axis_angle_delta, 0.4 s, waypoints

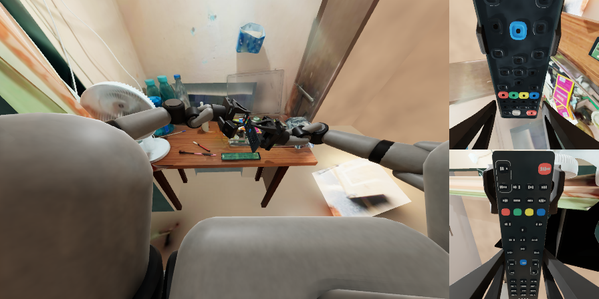R 421 -30 208, -5 95 31, -2 31 -95, 41. L 494 -14 213, 26 -92 -30, -2 31 -95, 54. Base. Camera 64 62 461, 72 0 -70, 0 -100 0

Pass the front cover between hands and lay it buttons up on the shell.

right gripper: 3.3
left position: -0.6 1.0 0.0; rotation: 0.47 0.60 -0.65 0.6; gripper: 5.5
base: 0.0 0.0 0.0
